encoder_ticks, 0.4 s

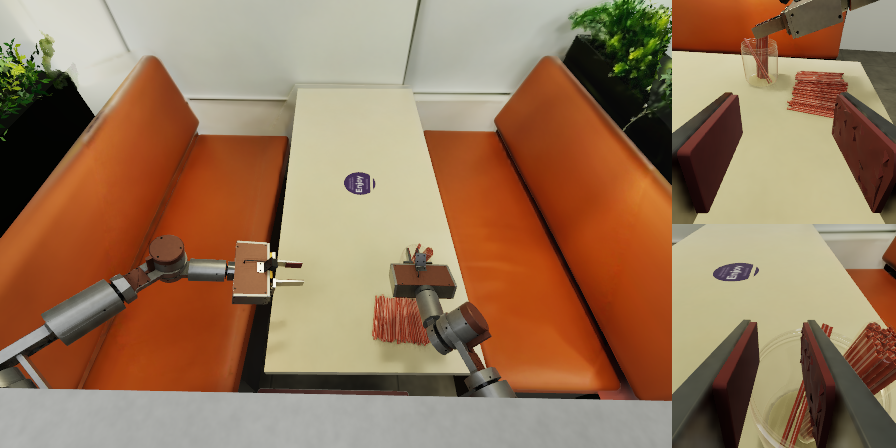R joints 99 -89 -108 -77 -41 24 49, 549 -220 135, 93 0 -37, 0 -100 -1, 20. L joints -101 -71 133 -83 -98 43 88, 453 98 181, 14 -95 -29, -99 -14 1, 45. Torso joints 217. Base. Camera 62 0 921, 60 0 -80, 2 -100 1
3170,1032,815,1171,1580,2320,2608,20,902,1241,3561,1102,930,2538,3044,45,217,0,0,2048

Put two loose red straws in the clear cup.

3109,1183,800,964,1790,2410,2513,20,902,1241,3561,1102,930,2538,3044,45,217,0,0,2048
